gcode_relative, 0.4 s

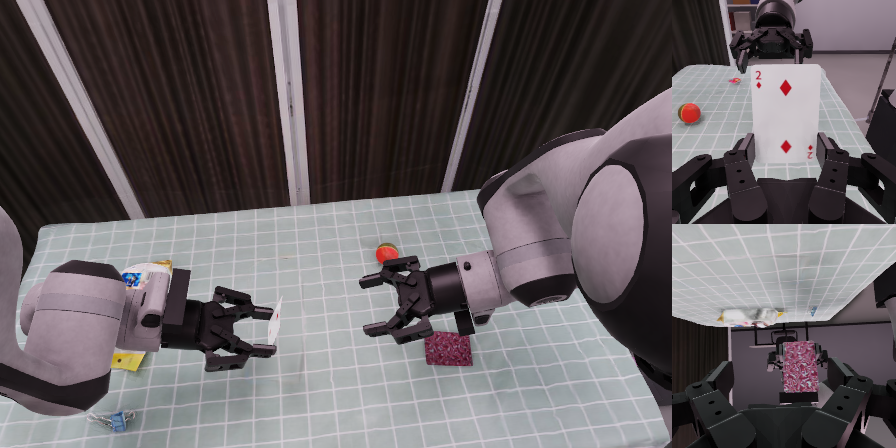R 393 -98 165, 0 95 -32, -100 1 1, 80. L 363 65 149, 3 -94 -34, -100 -3 1, 52. Camera 9 -36 809, 66 -2 -75, -4 -100 -1

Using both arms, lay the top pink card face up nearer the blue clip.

T1 G91 G1 X1.7 Y-36.0 Z-26.1 A-15.4 B0.8 C-1.5 S80.4
T2 G91 G1 X-14.1 Y20.3 Z-17.6 A15.8 B0.5 C0.4 S42.0
